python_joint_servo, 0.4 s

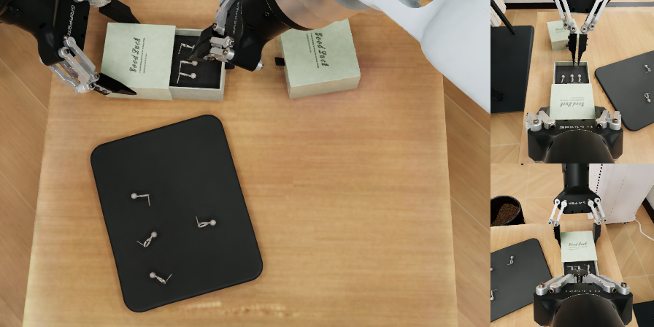R joints 29 72 -72 64 58 -32 -50, 604 96 531, 5 57 -82, 100 -8 1, 5. L joints -30 -51 79 -55 -49 4 73, 614 172 491, -1 -57 -82, -100 2 0, 78. Camera 303 2 1160, 28 6 -96, 6 -100 -4
right.servo_j([0.510, 1.257, -1.250, 1.116, 1.010, -0.562, -0.872])
right.gripper.move(0.005)
left.servo_j([-0.517, -0.893, 1.382, -0.956, -0.861, 0.070, 1.267])
left.gripper.move(0.078)

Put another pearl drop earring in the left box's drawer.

right.servo_j([0.522, 1.258, -1.314, 1.116, 1.087, -0.546, -0.807])
right.gripper.move(0.000)
left.gripper.move(0.071)
